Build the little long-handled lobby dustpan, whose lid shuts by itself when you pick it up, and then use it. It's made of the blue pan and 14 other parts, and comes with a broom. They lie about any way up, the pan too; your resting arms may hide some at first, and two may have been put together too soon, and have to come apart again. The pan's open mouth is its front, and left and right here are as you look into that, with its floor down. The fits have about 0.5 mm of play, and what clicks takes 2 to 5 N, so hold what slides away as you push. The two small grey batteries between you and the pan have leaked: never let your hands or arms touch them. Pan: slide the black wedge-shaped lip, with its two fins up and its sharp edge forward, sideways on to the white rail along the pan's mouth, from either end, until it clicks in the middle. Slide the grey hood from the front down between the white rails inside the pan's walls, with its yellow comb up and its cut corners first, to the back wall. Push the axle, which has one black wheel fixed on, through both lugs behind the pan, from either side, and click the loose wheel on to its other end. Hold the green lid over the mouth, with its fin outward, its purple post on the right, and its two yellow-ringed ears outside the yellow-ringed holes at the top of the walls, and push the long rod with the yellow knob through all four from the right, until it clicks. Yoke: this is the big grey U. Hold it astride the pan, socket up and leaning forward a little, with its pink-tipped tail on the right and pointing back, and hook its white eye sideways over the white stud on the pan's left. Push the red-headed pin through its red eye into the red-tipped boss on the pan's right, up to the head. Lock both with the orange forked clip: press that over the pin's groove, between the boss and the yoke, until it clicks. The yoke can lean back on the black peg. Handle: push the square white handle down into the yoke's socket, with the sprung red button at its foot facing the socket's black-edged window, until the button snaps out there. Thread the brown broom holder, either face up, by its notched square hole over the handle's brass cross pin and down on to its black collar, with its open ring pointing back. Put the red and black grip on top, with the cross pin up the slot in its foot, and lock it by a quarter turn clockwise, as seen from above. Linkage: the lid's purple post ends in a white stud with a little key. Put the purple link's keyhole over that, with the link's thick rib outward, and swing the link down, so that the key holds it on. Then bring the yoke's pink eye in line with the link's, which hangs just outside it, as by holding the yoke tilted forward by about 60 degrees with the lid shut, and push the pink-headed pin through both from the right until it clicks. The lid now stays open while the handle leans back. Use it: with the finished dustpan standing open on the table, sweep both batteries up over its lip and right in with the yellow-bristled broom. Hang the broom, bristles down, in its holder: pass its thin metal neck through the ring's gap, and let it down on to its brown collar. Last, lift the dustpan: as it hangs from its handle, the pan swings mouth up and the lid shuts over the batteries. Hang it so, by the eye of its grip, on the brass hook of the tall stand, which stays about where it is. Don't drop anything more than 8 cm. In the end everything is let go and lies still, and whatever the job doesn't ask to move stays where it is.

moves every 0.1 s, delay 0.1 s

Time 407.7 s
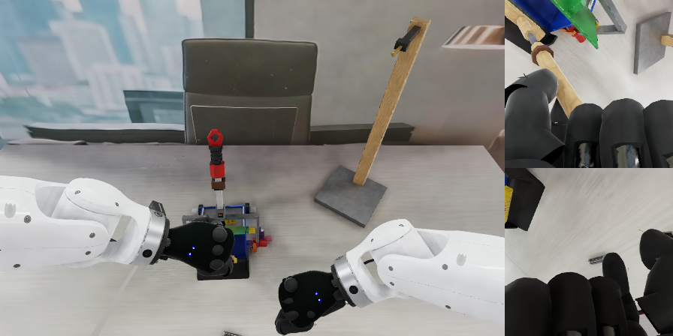C547 R524653299500600500600500499021e613567261 L486631317500595530600499502008e391541274

L501487489493500500496
L501494499
hold
hold
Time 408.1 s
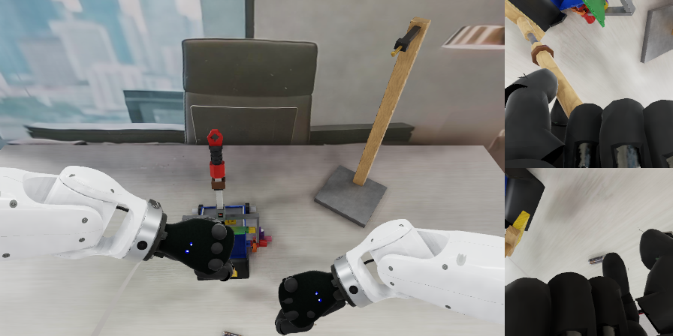C547 R524653299500600500600500499021e613567261 L487627313500598521600499502008e390539273

hold
L503500486500499500496
L507501471499498500496
L507501472
L506502472497498499496
L507502468497497499496
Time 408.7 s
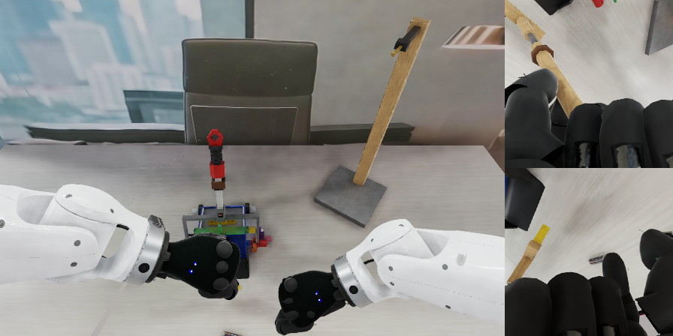C547 R524653299500600500600500499021e613567261 L489627304500598521600499505008e388540271

L506502472e494510493
L506501473498499500496e494511494
L506501474499497500496
L507501471498499499496
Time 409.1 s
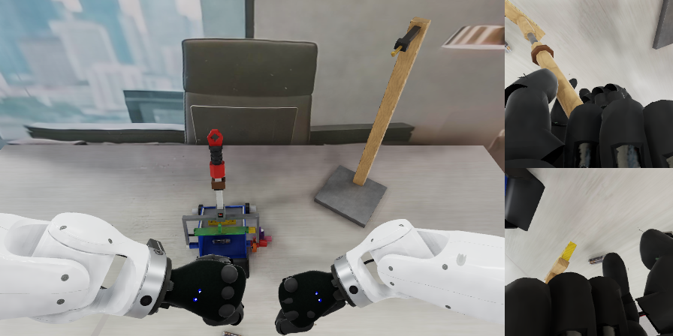C547 R524653299500600500600500499021e613567261 L491627294499598519600499508008e387542269

L504501483
L503501487498499500496
L503501487
L504501485
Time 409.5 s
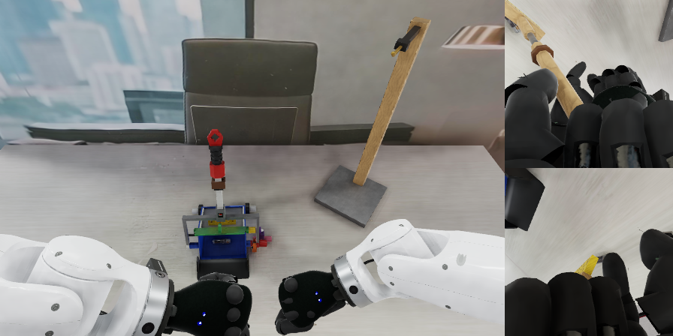C547 R524653299500600500600500499021e613567261 L493627288500599517599499510008e386544268

L503501487
L502501490499499500496
L502501491
L502502491
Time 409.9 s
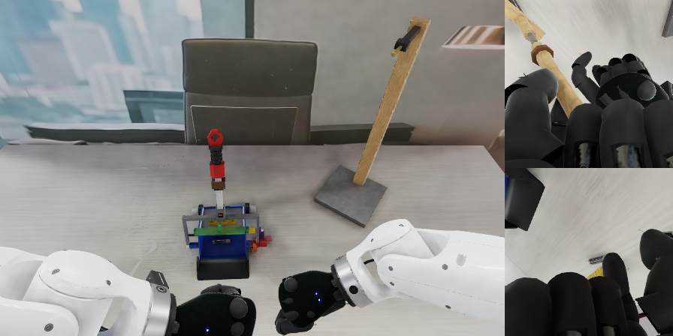C547 R524653299500600500600500499021e613567261 L494627283500599516599499511008e386545269

L502502490e498506498
L501501492e498506497
L501500495
hold
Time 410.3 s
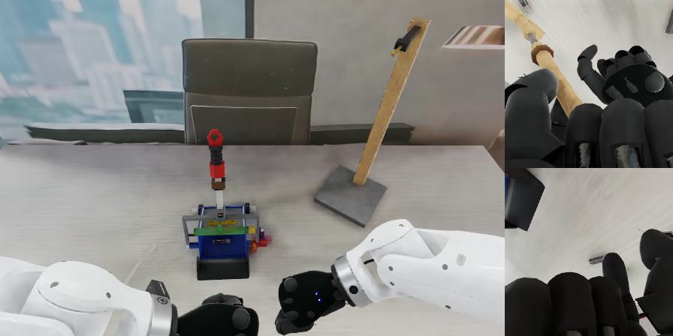C547 R524653299500600500600500499021e613567261 L495627280500599516599499511008e386546268

hold
hold
L499506499499500499496
L498511499
L497513499
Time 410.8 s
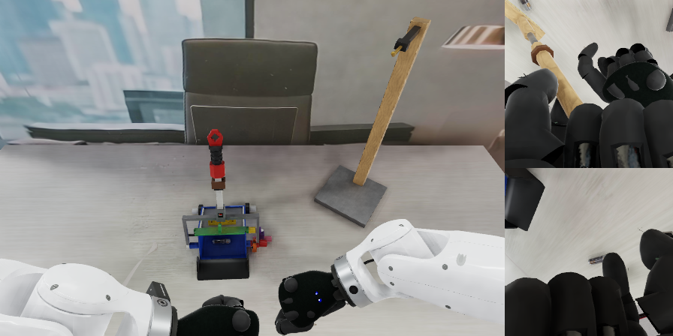C547 R524653299500600500600500499021e613567261 L495628280501599516599498511008e386547268

L498511498
L499508498
L500505499
L500504499
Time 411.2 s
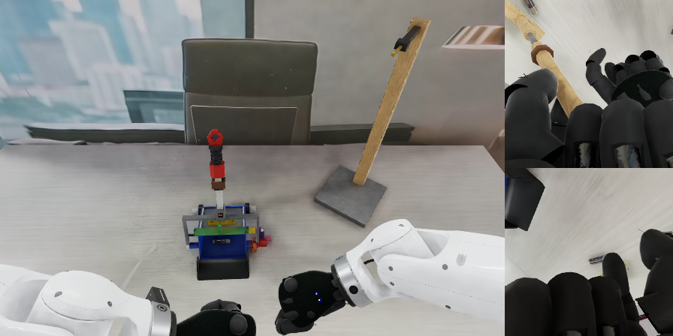C547 R524653299500600500600500499021e613567261 L494632280500599515599498511007e386549268

L500504499
L500503505
L499501511
L498500515
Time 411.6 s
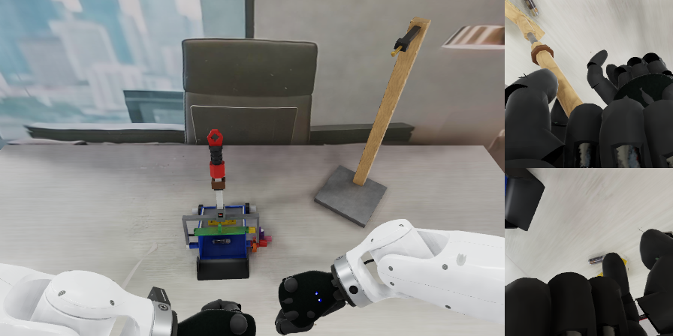C547 R524653299500600500600500499021e613567261 L494633281501599515599498511007e387549269

L499500517
L499500517
L499500517e499502499
L498500517e499503499
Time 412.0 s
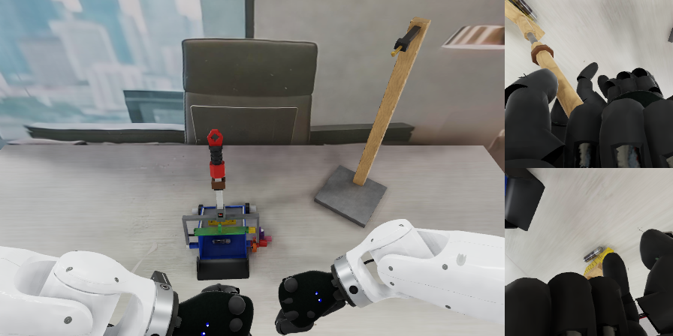C547 R524653299500600500600500499021e613567261 L494633287501599515599498511007e387548270

L498500516
L498500516
L499500516
L499500517
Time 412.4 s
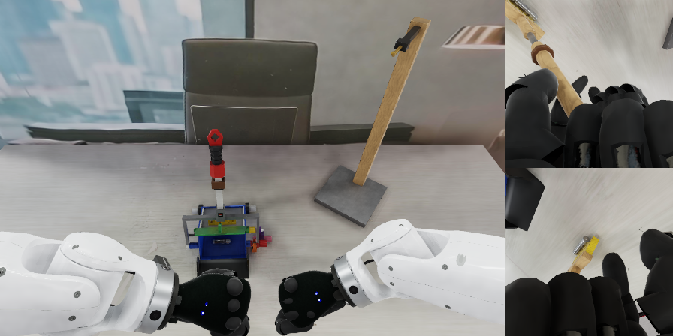C547 R524653299500600500600500499021e613567261 L493633293501599514599498511007e387548270

L499500516
L498499516
L499499516
L499500517
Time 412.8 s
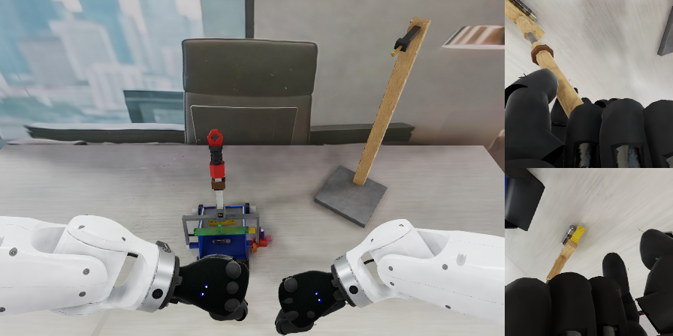C547 R524653299500600500600500499021e613567261 L492633299501599515599498511007e388548271

L499500517
L498499515e501503501
L499499513e500504500
L500500510
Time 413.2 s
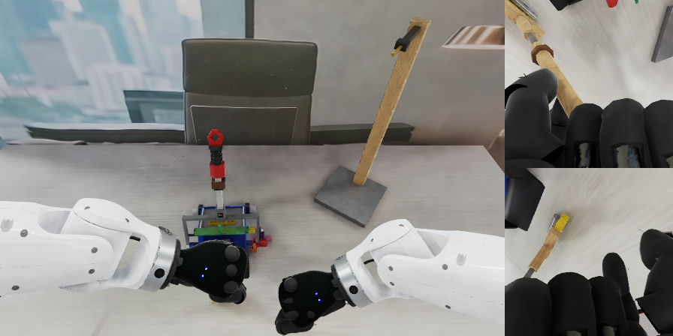C547 R524653299500600500600500499021e613567261 L492633305500599515599498511007e389548272

L499501506
L500500504
L500500505
L500500508
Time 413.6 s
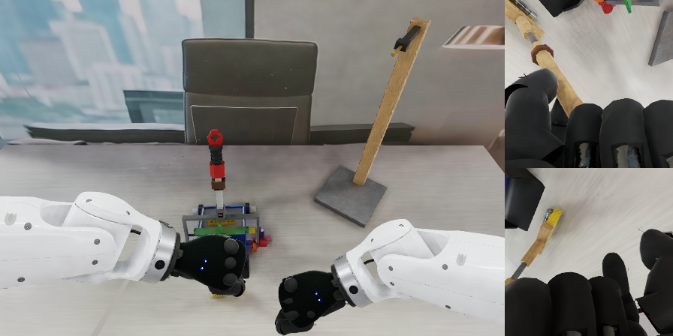C547 R524653299500600500600500499021e613567261 L491633308500599515599498511007e390549273

L499500508
L500500505
L500500502
hold
